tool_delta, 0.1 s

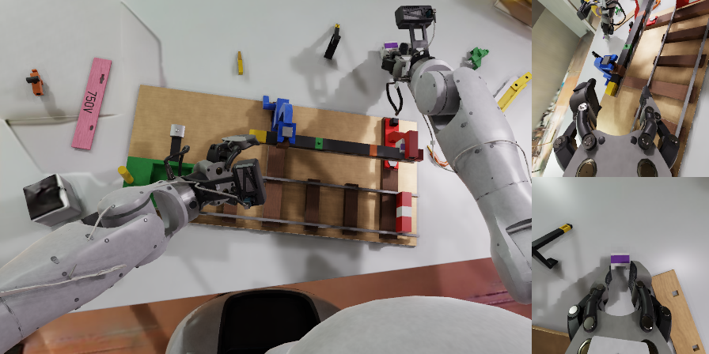R 401 838 497, -9 71 70, 99 0 12, 30. L 81 742 212, 77 35 54, 31 54 -78, 71. Camera 868, 13 96 24, 99 -14 0

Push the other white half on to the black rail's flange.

R510503489500500500470 L500500500500500500499
